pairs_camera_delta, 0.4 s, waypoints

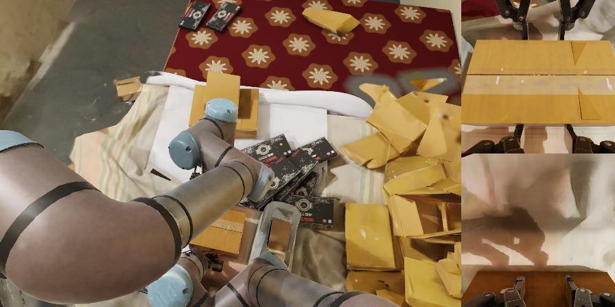R -79 262 879, 9 7 99, -98 -19 10, 50. L -48 143 945, -9 79 60, -98 -19 11, 49. Camera 940, 0 -48 -88

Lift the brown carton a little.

R: position x=+0 y=-9 z=-7 rotation rx=-0.2 ry=+0.0 rz=-0.3 grip=+1 | L: position x=-1 y=-6 z=-10 rotation rx=-0.2 ry=-0.2 rz=-0.3 grip=+1
